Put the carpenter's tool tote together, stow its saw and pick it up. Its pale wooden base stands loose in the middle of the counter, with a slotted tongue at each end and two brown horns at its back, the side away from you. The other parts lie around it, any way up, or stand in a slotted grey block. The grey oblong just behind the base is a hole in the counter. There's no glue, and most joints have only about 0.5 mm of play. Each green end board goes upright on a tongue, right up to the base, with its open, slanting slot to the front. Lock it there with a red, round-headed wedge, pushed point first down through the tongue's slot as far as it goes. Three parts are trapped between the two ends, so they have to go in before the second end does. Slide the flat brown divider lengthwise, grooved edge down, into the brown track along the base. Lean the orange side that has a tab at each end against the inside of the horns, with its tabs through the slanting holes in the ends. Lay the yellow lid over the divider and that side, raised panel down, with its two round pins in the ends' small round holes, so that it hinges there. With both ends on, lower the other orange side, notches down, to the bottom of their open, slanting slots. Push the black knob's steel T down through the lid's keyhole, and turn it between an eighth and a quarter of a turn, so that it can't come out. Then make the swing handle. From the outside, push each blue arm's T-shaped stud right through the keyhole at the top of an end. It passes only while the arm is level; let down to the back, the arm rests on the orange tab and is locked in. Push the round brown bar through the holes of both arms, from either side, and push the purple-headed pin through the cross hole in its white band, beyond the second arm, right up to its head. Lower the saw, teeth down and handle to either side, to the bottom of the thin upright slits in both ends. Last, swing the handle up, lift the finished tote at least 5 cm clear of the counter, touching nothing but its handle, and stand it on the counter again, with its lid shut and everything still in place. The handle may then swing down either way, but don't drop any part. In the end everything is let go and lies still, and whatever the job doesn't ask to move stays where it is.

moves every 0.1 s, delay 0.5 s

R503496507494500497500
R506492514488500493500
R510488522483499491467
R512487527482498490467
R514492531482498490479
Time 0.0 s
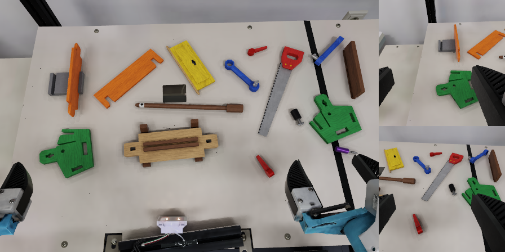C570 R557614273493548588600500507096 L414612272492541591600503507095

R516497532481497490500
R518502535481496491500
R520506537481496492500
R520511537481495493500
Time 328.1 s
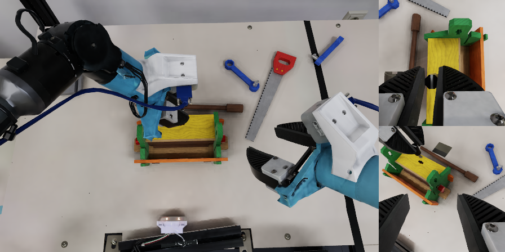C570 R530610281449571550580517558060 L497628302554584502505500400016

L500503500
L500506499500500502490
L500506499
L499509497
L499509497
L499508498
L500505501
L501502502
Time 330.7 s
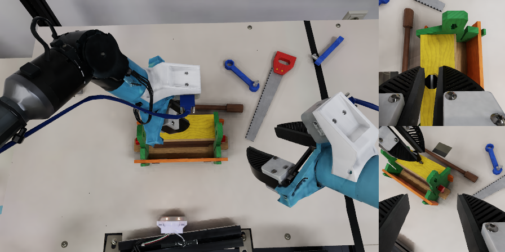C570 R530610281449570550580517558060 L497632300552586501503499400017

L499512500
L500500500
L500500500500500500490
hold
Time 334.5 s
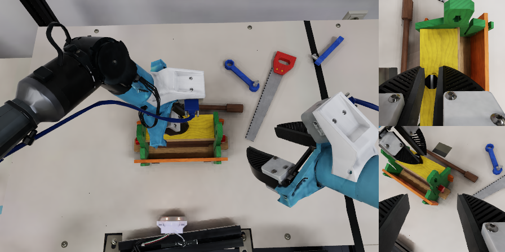C570 R530610281449570550580517558060 L496636300547588502504500400017

L501504500
L501504500
L500504500
L500503501499493500490
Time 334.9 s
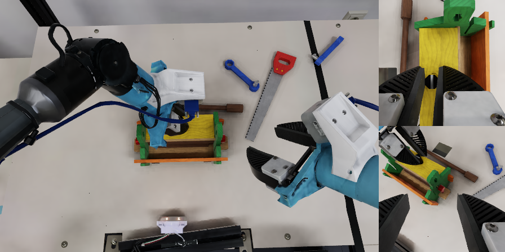C570 R530610281449570550580517558060 L496637300547588502504500400017

L500502501499487500490
L500502502499481500490
L500502502500478500490
L500502502500477501490
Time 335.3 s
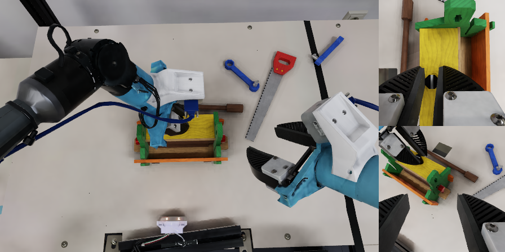C570 R530610281449570550580517558060 L497637301547588503504501400017

L500502502500476501490
L499502502500476501490
L499502502500476501490
L499502502500476501490
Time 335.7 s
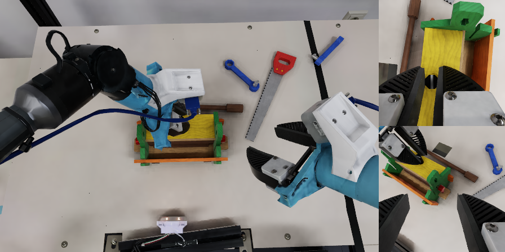C570 R530610281449570550580517558060 L496637301548588508518499402017

L499502502500476501490
L498502502500476500490
L498503502500476500490
L498503502500476500490
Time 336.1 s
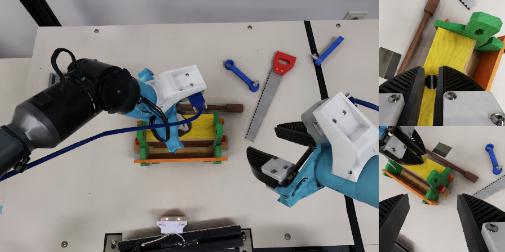C570 R530610281449570550580517558060 L496637302543588520543500410017

L498503501500476501490
L498503501500476501490
L498503501500476501490
L497503501499476501490
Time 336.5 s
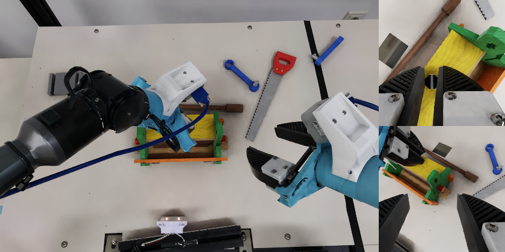C570 R530610281449570550580517558060 L495637303536588531565500424017

L497503501499476501490
L498502501499483501490
L498502500499490502490
L498503500499496502490
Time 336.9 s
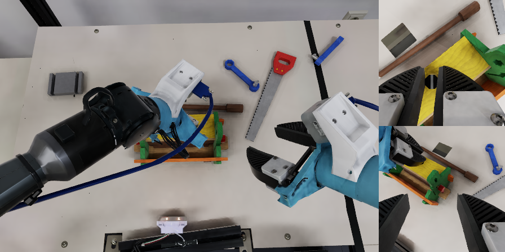C570 R530610281449570550580517558060 L495637303527588539582500443017

L499503500
L499502500
L499502500
L499503500
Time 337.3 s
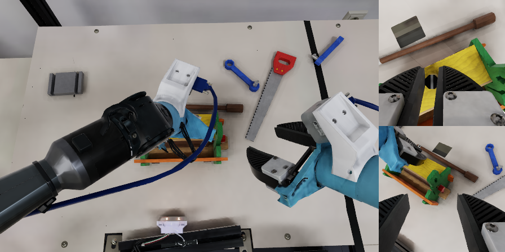C570 R530610281449570550580517558060 L494637304518588544593500463017

L499502500
L499502500
L499502500
L499502500
